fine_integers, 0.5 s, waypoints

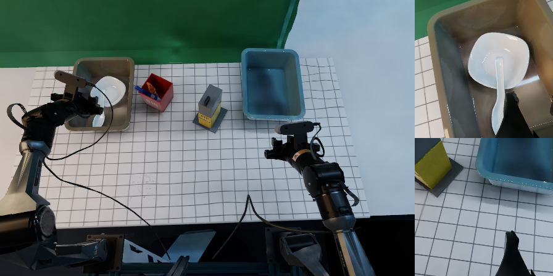R 292 -263 207, 64 8 -77, 12 -99 0, 39. L 457 327 181, 65 -6 -76, -28 -95 -17, 35. Camera 73 -32 878, 33 -2 -94, -3 -100 1
29209,-26281,20703,-29068,-1732,-10553,3881,45739,32664,18127,-28429,4995,-10732,3532

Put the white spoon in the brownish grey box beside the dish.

29209,-26263,20708,-29070,-1724,-10576,3978,42740,32748,18727,-28481,4739,-10580,3600
